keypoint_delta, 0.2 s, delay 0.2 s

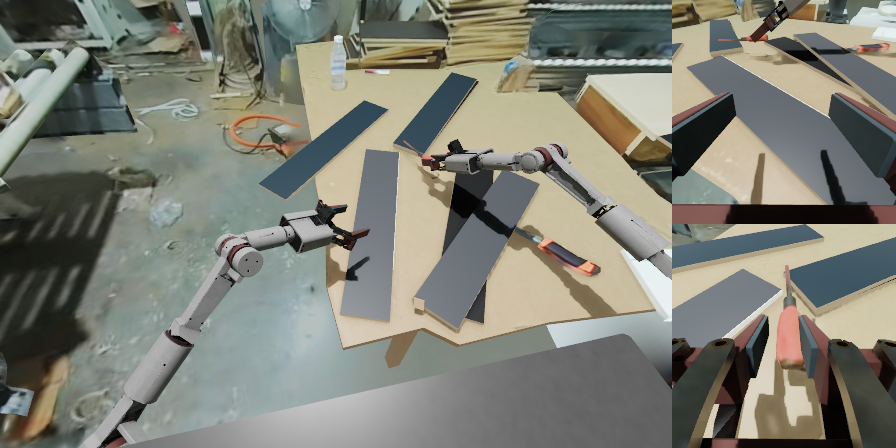R 283 621 741, -40 58 71, 87 0 49, 27. L 52 591 488, 76 39 52, 57 1 -82, 78. Base. Head -12 52. Camera 696, 0 78 63, 100 0 0

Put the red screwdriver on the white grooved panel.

R538496484521486523474489495 L500500500 B500500503 E501500
